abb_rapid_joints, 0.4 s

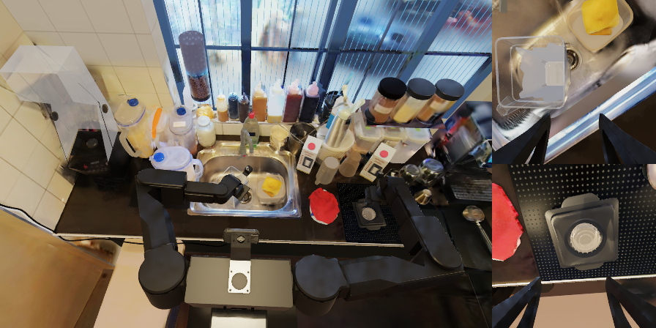R joints -73 78 88 -80 -91 -5 76, 376 -551 332, -1 0 -100, -7 -100 0, 67. L joints 74 -24 -98 111 72 53 -63, 424 31 315, 34 -15 -93, -59 -80 -9, 49. Camera -115 -19 1381, 54 2 -84, 4 -100 0
T_ROB_R: MoveAbsJ [-72.8,78.4,87.7,-79.6,-90.8,-5.1,75.6], vmax, fine, tool0;
T_ROB_R: g_MoveTo 67.5;
T_ROB_L: MoveAbsJ [74.0,-23.9,-97.7,111.4,72.0,53.5,-63.4], vmax, fine, tool0;
T_ROB_L: g_MoveTo 49.1;

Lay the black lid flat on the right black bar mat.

T_ROB_R: MoveAbsJ [-73.3,79.7,87.6,-79.9,-90.5,-5.3,75.6], vmax, fine, tool0;
T_ROB_R: g_MoveTo 68.2;
T_ROB_L: MoveAbsJ [74.3,-24.9,-97.1,111.7,72.5,52.7,-63.6], vmax, fine, tool0;
T_ROB_L: g_MoveTo 49.8;
